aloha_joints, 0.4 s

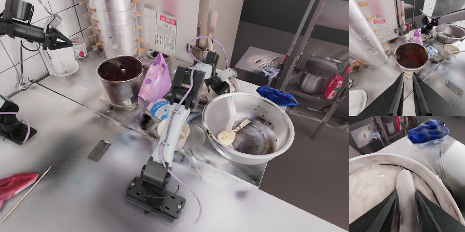R joints 4 148 124 -30 30 35, 626 -386 51, 54 -47 -70, -66 -75 -1, 36. L joints -11 59 61 -35 27 16, 293 205 310, 65 -59 -48, -67 -74 1, 15. Camera -309 -545 783, 64 30 -71, 44 -90 2
[-0.184, 1.029, 1.069, -0.613, 0.479, 0.274, 0.17, 0.063, 2.583, 2.165, -0.519, 0.527, 0.612, 0.40]

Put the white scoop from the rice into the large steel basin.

[-0.184, 1.029, 1.069, -0.613, 0.479, 0.274, 0.16, 0.061, 2.555, 2.285, -0.702, 0.522, 0.613, 0.00]
